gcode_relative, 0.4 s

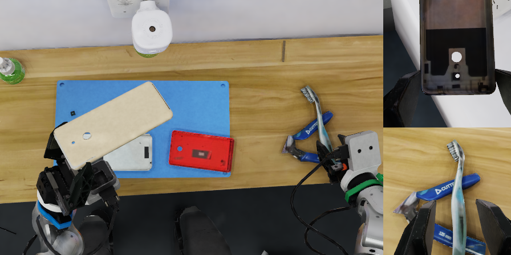R 267 -300 49, 75 23 -63, 28 -96 -2, 40. L 223 126 250, 59 -33 74, 77 50 -38, 71. Camera 144 9 864, 18 -6 -98, 1 -100 6

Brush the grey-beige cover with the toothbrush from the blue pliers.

T1 G91 G1 X0.0 Y0.0 Z0.0 A0.0 B0.0 C0.0 S38.6
T2 G91 G1 X-2.3 Y-2.7 Z3.5 A2.9 B-6.5 C0.0 S29.2
